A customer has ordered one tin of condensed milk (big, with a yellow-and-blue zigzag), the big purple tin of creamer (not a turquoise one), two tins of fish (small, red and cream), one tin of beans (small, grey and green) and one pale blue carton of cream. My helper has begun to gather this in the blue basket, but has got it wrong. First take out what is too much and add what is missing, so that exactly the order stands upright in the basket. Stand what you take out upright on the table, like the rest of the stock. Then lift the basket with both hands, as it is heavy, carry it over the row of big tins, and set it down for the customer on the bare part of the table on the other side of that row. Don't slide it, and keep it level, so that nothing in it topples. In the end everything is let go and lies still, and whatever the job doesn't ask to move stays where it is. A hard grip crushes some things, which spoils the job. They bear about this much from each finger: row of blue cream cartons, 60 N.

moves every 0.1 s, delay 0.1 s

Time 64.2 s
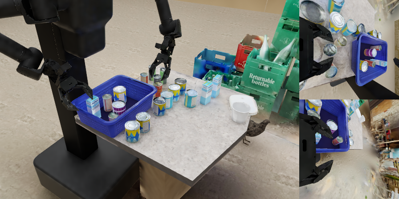C535 R426681488568564463443514419090e325578497 L508701587468581450417501555068e504573645

L499508501
L499507501
L500506500
L500506500
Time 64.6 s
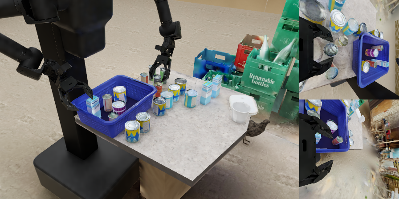C535 R426681488568564463443514419090e325578497 L508704587468581451416500555068e504575645

L499506500
L499504500
hold
hold
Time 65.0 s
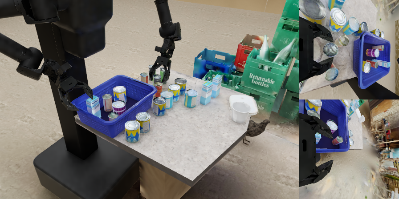C535 R426681488568564463443514419090e325578497 L508705587468581451416500555068e504577644

hold
hold
L500500500500499500460
L500500500500499500460
L500500501500500501460
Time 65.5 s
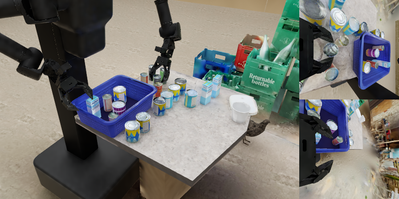C535 R426681488568564463443514419090e325578497 L508705587468581450416501555056e504577644

L500500500500500500460
L501500500500500500460
L500500500500500500460
L500488501
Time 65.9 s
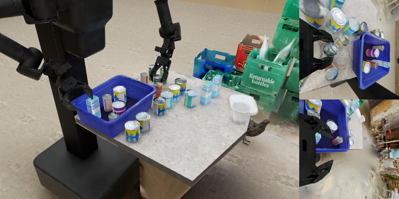C535 R426681488568564463443514419090e325578497 L508705587468581450416500555049e504576644

L500475500
L502462499
L503455497
L501450495
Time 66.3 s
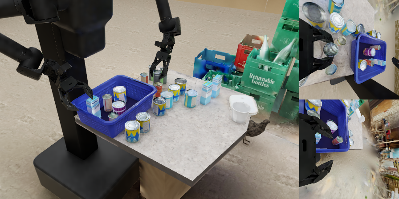C535 R426681488568564463443514419090e325578497 L507695588467581451416499555049e502567647

L498449492
L493451484499498500490
L489455478499497500490
L491473484
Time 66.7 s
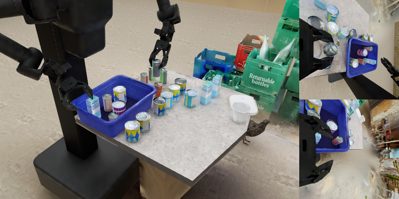C535 R426681488568564463443514419090e325578497 L505676584469581450415499553049e498552650

L497490493
hold
L501498499
L501498499
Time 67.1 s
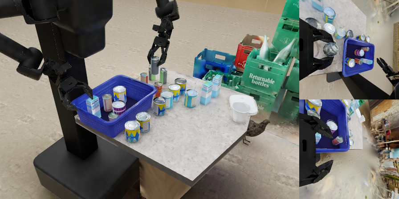C535 R426681488568564463443514419090e325578497 L504672581469581450415500552049e496548651

hold
hold
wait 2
L493493490500499500490
L487485480500497500490
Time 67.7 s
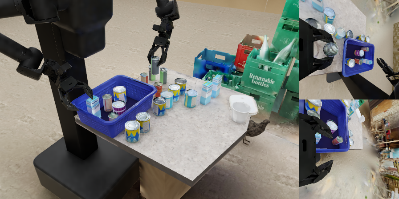C535 R426681488568564463443514419090e325578497 L504671581469581450415500552049e496547651

L483485472499496500490
L482489471500495499490
L480493471500494500490
L479495470499495500490
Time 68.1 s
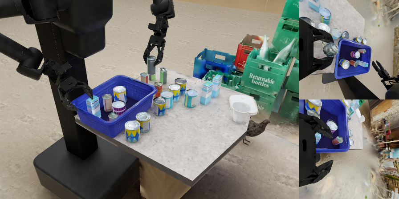C535 R426681488568564463443514419090e325578497 L498666570473581448411500546049e495544651

L479498470499495500490
L478499469499494501490
L478501470500494501490
L478503470500494501490
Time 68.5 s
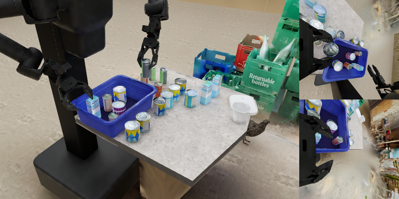C535 R426681488568564463443514419090e325578497 L491666559479581446407500537049e497548651

L477505469499495501490
L478508470499495500490
L480512472499496500490
L480515473499497501490
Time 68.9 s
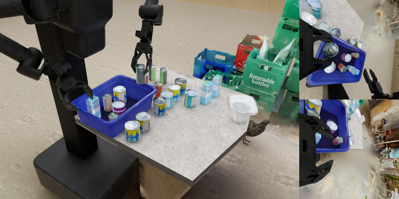C535 R426681488568564463443514419090e325578497 L484669547484581444404501529049e502560648

L482521477499497501490
L484525480500497501490
L486530485
L487531486500499501490
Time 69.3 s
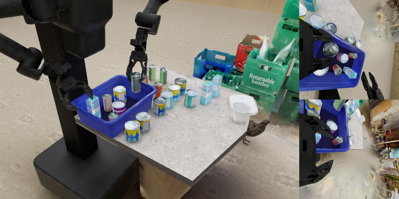C535 R426681488568564463443514419090e325578497 L478678538486581443403501525049e505577643

L491534491
L492535494500499501490
L494532496
L495528498
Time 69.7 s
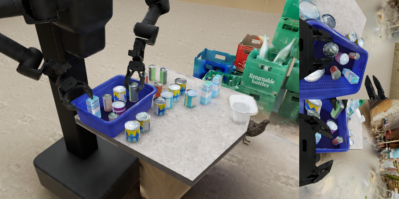C535 R426681488568564463443514419090e325578497 L475690534486580442403500523049e505589638

L496523499
L497513499
L497511500
L498511500
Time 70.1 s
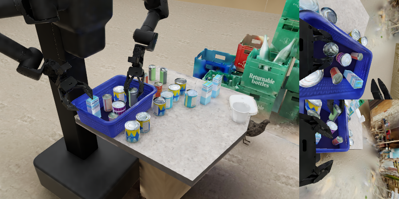C535 R426681488568564463443514419090e325578497 L475698534486581442403500523049e504594636

L497512501
L497510500
L497508500
L497507500
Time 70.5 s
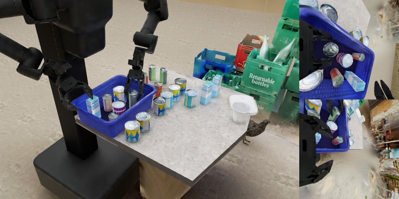C535 R426681488568564463443514419090e325578497 L475702533487581442403500523049e504596635

L497507500
L497507500
L497506500
L497504500
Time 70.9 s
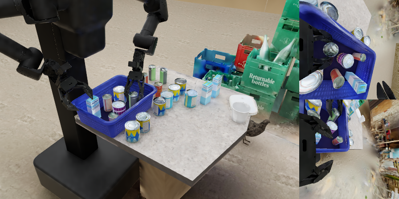C535 R426681488568564463443514419090e325578497 L475704533487581442403500523049e503597634

L497502500
L498501500
L497500500
L498500500
hold
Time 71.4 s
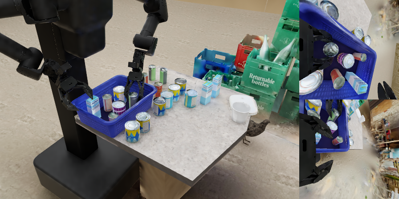C535 R426681488568564463443514419090e325578497 L474705534486581442403500523049e503598634

hold
hold
L499500500500500500524
L499500500500500500524
L500500500500499500521
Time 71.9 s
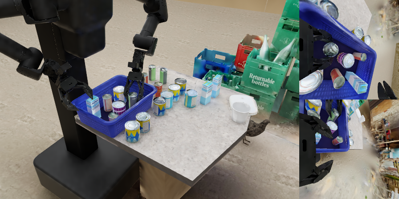C535 R426681488568564463443514419090e325578497 L474705533486581442403500523055e503598634

L501501501500499499511
L500501500
hold
hold
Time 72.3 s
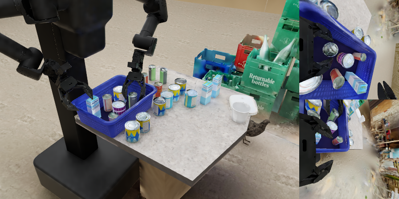C535 R426681488568564463443514419090e325578497 L474705533487580442403500522072e503598634

hold
hold
L500486501
L500472501500499500500
L504464502499497500500
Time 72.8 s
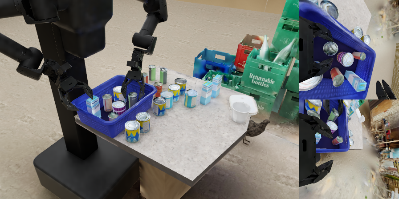C535 R426681488568564463443514419090e325578497 L473702534487581442402500522072e503596635

L505464504499496500500
L505468511498491500500
L506471516496487500500
L503481522496485501500
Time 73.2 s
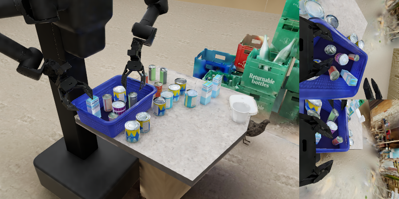C535 R426681488568564463443514419090e325578497 L475688536493579439401501512072e504587641

L502488523497483501500
L500494523497482502500
L499496521497482502500
L500500522497483502500
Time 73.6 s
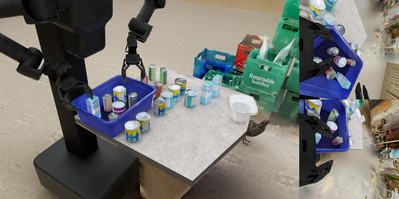C535 R426681488568564463443514419090e325578497 L477682543509574434401500487072e501578646

L500500520497483502500
L501502521497482501500
L500502519496483501500
L499503520496483502500
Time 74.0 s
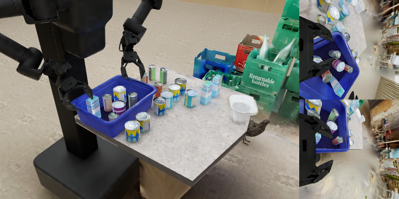C535 R426681488568564463443514419090e325578497 L479681550526570434408497462072e498579648

L500503520497482502500
L500503519497483502500
L500502518496483502500
L501502520496483501500
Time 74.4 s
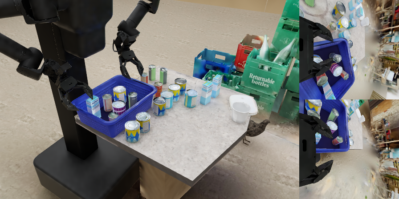C535 R426681488568564463443514419090e325578497 L480681557541567438421493440072e494584648

L500503520496485501500
L499503514498490501500
L499502511499493501500
L501500509498494500500
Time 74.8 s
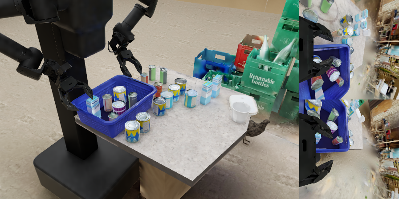C535 R426681488568564463443514419090e325578497 L481681564552565444433489426072e491588648

L501501510499495500500
L501501508499496501500
L501501506499496500500
L501501507500496500500
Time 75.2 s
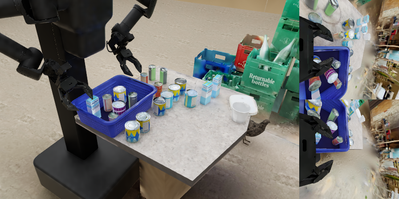C535 R426681488568564463443514419090e325578497 L481681567555564446439487422072e489590649

L500501506499496500500
L501500506499496500500
L501501504
L501500501
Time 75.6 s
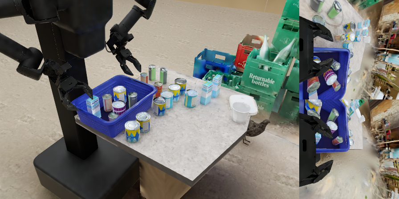C535 R426681488568564463443514419090e325578497 L481681569558564449443486419072e488591649

hold
hold
R503507498500500500460 L504506495500500500482
R506514497500500500460 L506513490500500500482
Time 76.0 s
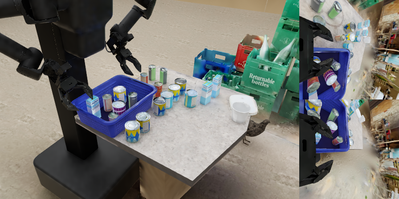C535 R426682487568564463443514419088e325579497 L481682569558564449443486419070e488592648

R507520497500500500462 L508518488500500499485
R506520498500500500478 L507518490499500499493
R504517498500500500493 L506515492
R503513499 L504513495
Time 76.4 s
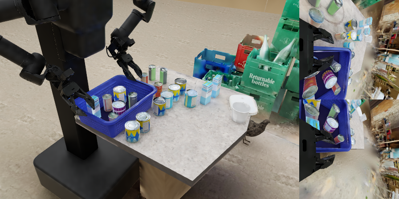C535 R428689486568564463443513419048e327585499 L483688566558564449443486419054e486596647

R502511499 L503511497
R501509500 L503509498
R501507500 L503507498
R501506500 L503506498
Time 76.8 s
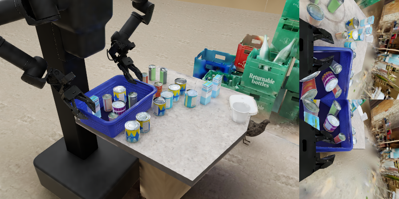C535 R429693486568564463443513419048e328588500 L484693565558564449443486419054e485599645

R501506500 L502506498
R501506500 L502506499
R501506501 L502506498
R501504500 L502504499
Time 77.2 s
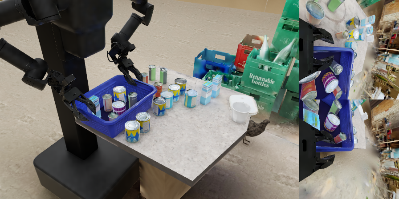C535 R429696486568564463443513419048e329590500 L484695564558564449443486419054e484600644

R500502500 L502502499
L502501499
L502500499
L502500499
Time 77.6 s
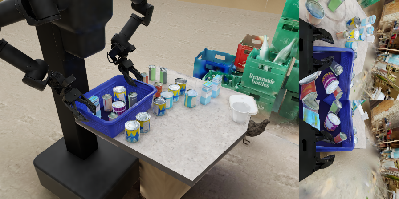C535 R429696486568564463443513419048e329591500 L484696564558563449443486419054e484601644

L502500499
hold
hold
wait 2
R500500501500500500460 L500500500500500500460
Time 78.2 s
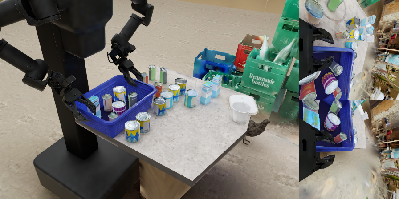C535 R429696486568564464443514419048e329591500 L484696564558563449443486419054e484601644

R500500501500500500460 L500500500500500500460
R500500500500500500461 L500500500500500500460
R500500500500500500480 L500500500500500500472
R500500501500500500481 L500499500500500500480
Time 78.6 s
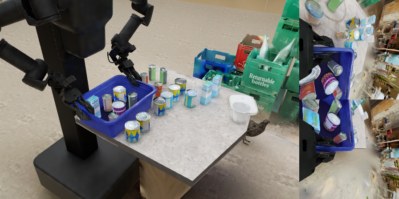C535 R429696486567564463443514419020e329591500 L485696564558563449443486419021e484601644

R500500501500500500481 L500499499500500500480
R500500501500500500481 L500500499500500500480
R500493501 L500493499
R500487501 L500487500
R501478501 L500478499
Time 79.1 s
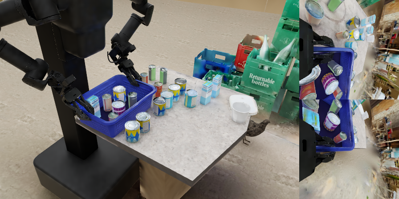C535 R428696486567565463443513419020e329590500 L484695565558564449443487419021e485600645

R503472499 L502473498
R503467499 L503468498
R503464499 L502466498
R504463498 L503464497
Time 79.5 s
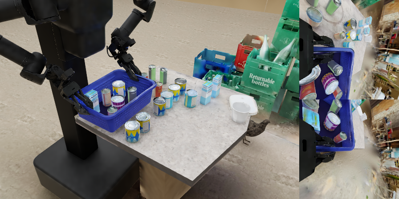C535 R428686486566565463443513419019e326583498 L484686565558564449443487419021e487594647

R505463497 L505464496
R509467496 L508469495
R511472494 L511474493
R509483495 L509484494
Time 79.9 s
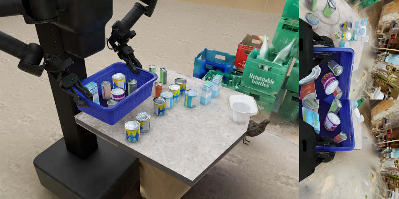C535 R430675486566565463443513419019e324576495 L485674564557564449443487419021e491587649

R506490497 L506491496
R503495499 L503496498
R503495499 L503497498
R504495499 L503497498
R504495499 L503497498
R503496499 L503497498
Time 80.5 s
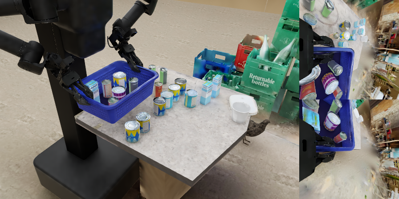C535 R431672485567565463443513419019e323574494 L486672563557564449443486419021e492585649

R503497499 L502497499
R502498500 L502498499
R501498500
hold
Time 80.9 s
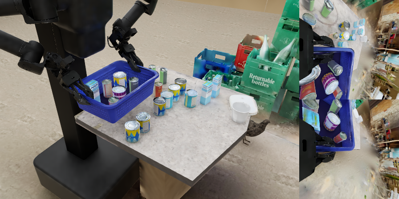C535 R431672484567564463443513419019e323574494 L487671563558564449443486419021e492584649

hold
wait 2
R508494496 L508493495
R516487491 L516487490
R524486485 L524486484
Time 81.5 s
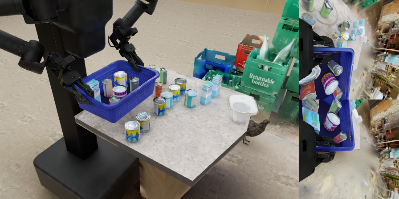C535 R433670484567565463443513419020e324575493 L489670562558564449444486419021e493583649

R528489482 L528488482
R531493481 L530492480
R532495479 L532494479
R533497479 L532496479
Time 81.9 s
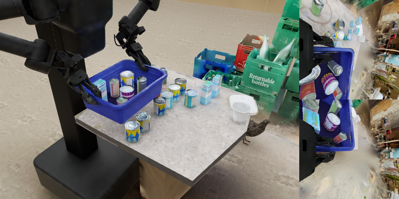C535 R444667477567565464443513419020e326582491 L499667556557565450444486418021e497579649

R533497478 L532496479
R534497478 L533496478
R534496478 L533496478
R535496477 L533496478
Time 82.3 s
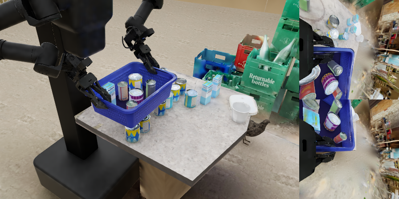C535 R455667470567565464443513419020e331595489 L511667549557565450444487418021e499578647

R535495477 L533496478
R534496477e527533486 L533497478
R534496477e529531485 L532497478
R535496477 L532497478
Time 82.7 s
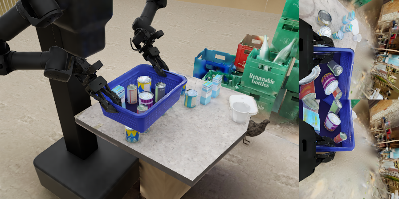C535 R468667463567565464443513419020e341608486 L523667541557565450444486418021e502580645

R535496477 L533497478
R535495477 L533496478
R535495478 L533496478
R535495478 L533497478
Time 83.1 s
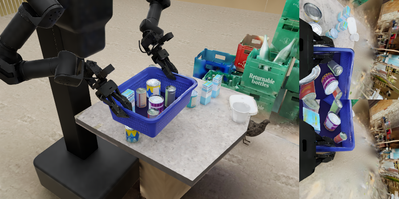C535 R480667455567565464443513419020e353618482 L535667534557565450444487418021e505583642

R535495478 L532497478
R535495478 L532497479
R535494478500500498490 L532496479
R535494478 L533497478
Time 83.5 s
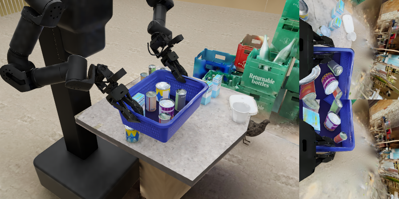C535 R492668448567565464443513419020e366625477 L547667526558564450444487419021e507587637

R535495479 L533498479
R535497480 L533500480
R535500480 L533502480
R533505481 L531508481
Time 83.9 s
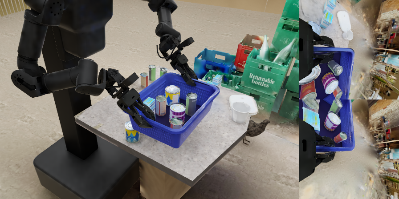C535 R504669440567565464443513419020e379629472 L559668519557564449443487419021e510592631

R532508482e528500482 L530511481
R528515485e523498484 L526518484
R525519487 L523522486
R517525491 L516529491
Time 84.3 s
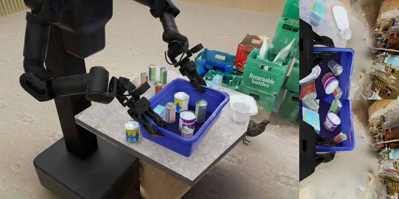C535 R514675433567564463443513419019e388629468 L570674512558564449443486419021e512598623

R512530495 L510533495
R507529499 L505532498
R504525501 L502528500
R504519501 L501523500
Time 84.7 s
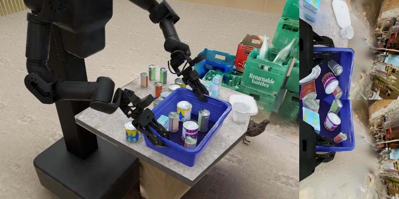C535 R517687431567564463443513419019e392629467 L573686510558564449443486419021e511604617

R504509501e503498494 L501513500
R504507501e503498493 L502510500
R505506500 L502509499
R504507500 L501511500
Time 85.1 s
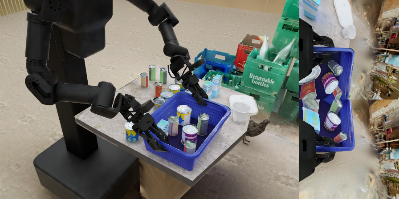C535 R517693431567564463443513419019e392629467 L573692510558564449443486419021e510607614

R504506501 L501509500
R504504500 L501507499
R504503500 L501506499
R504503501 L501506499
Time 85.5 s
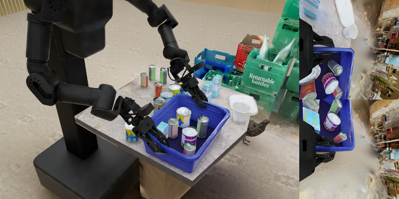C535 R518696431568564463443513419020e393629467 L573695510558564449443486419021e509609613

R503506502e503498495 L501506500
R501507502e503498494 L500506500
R499507502 L498506500
R498507502 L497506500
